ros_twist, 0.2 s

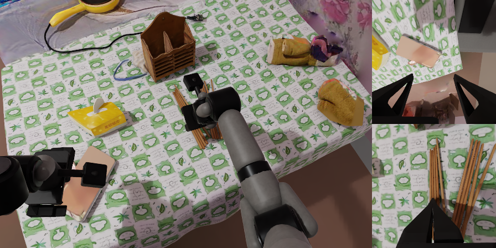R 556 -98 25, 34 31 -89, 37 -91 -17, 0. L 311 186 164, 1 2 -100, -100 -1 -1, 89. Camera 116 -73 809, 47 -1 -88, -2 -100 0

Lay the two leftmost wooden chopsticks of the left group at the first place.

right_twist: {linear: {x: 0.002, y: 0.000, z: 0.000}, angular: {x: 0.00, y: 0.00, z: 0.00}}
right_gripper: {position: 0.000}
left_twist: {linear: {x: 0.000, y: 0.000, z: 0.000}, angular: {x: 0.00, y: 0.00, z: 0.00}}
left_gripper: {position: 0.089}
